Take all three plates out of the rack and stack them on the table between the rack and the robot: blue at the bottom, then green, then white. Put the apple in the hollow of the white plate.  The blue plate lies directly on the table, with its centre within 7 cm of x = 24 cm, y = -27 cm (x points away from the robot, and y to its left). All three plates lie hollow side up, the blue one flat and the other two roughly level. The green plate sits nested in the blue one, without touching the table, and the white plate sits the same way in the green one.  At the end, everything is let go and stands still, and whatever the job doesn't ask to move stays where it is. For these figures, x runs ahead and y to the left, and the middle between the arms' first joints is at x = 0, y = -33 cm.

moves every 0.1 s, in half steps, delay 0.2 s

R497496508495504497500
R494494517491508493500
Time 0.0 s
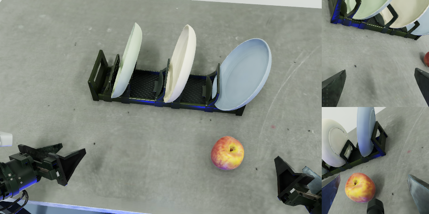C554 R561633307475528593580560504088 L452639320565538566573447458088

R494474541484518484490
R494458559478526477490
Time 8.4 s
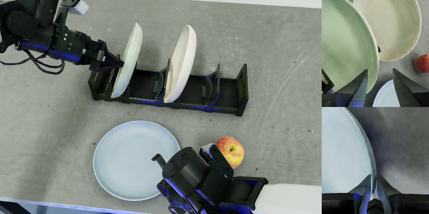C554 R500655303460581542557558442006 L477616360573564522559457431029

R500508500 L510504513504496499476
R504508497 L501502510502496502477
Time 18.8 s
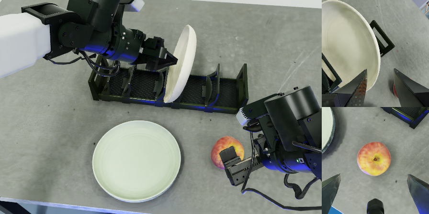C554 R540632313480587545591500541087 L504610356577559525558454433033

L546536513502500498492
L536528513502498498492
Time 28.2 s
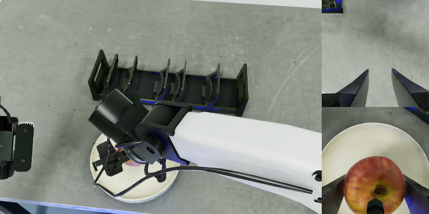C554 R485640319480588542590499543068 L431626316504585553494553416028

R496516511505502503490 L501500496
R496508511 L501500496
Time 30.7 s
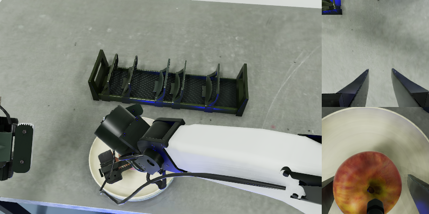C554 R487649321483588544591497541087 L432626316504585553493553415028

R490492497
R495480493
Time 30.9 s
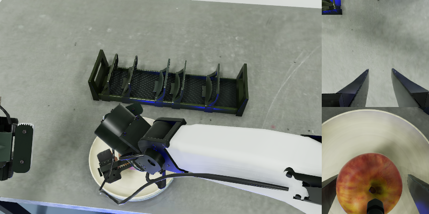C554 R486649321482588544591498541087 L432626316504585553493553415028

R502470488
R518444471
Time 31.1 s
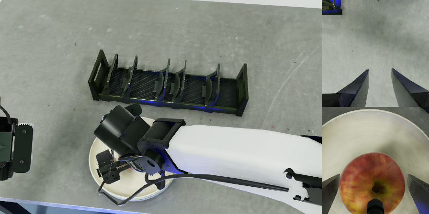C554 R486648320481588544591499541087 L432626316504585553493553415028

R532424459
R564416450
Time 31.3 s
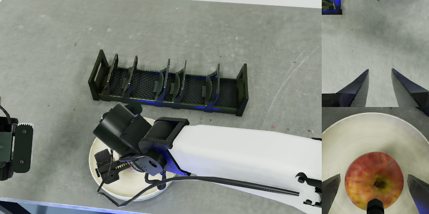C554 R486644319480587545591500542087 L432626316504585553493553415028

R592424450
R585450461
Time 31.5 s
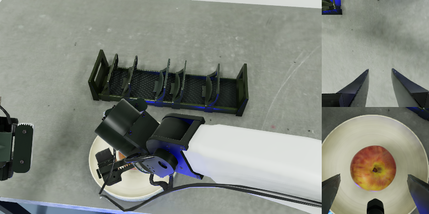C554 R489636315478587545591501542087 L432626316504585553493553415028

R563472475499502494500
R532494487499500494500
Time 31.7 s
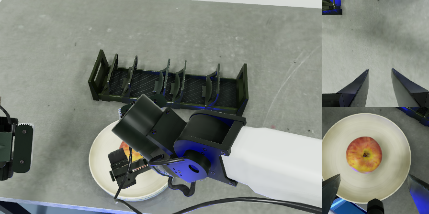C554 R496628310478586545591502542087 L432626316504585553493553415028

R518502495
R508506501
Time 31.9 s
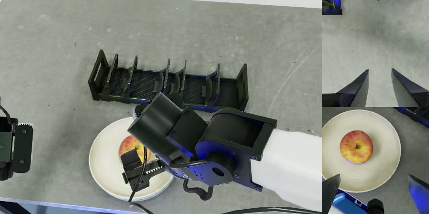C554 R501625308478587545591501541087 L432626316504585553493553415028

R508506501
R506504499
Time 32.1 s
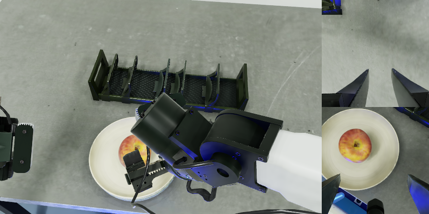C554 R501625308479587545591501541087 L432626316504585553493553415028

R506504499
R506504501
R504502499
hold
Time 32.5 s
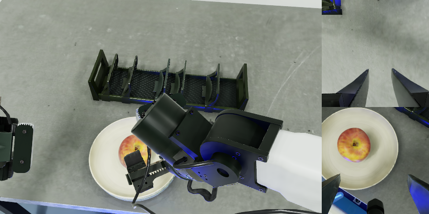C554 R502625308479587545591500541087 L432626316504585553493553415028

hold
hold
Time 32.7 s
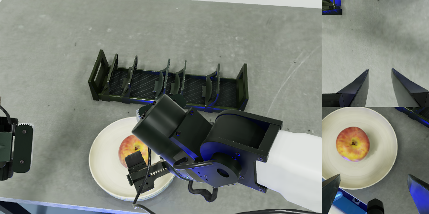C554 R502626308480587545591500541087 L432626316504585553493553415028

hold
hold
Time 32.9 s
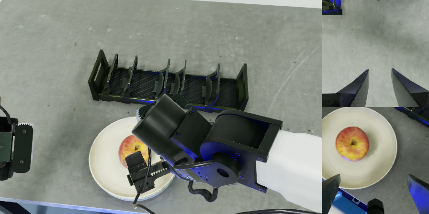C554 R502626308480587545591499541087 L432626316504585553493553415028

hold
hold
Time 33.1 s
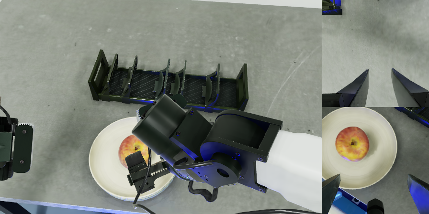C554 R502626308480587545591499541087 L432626316504585553493553415028

hold
hold
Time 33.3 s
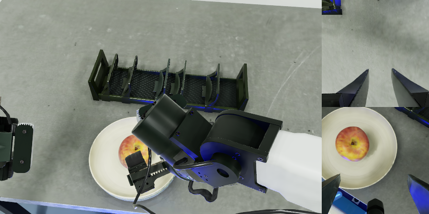C554 R502626308480587545591499541087 L432626316504585553493553415028

hold
hold
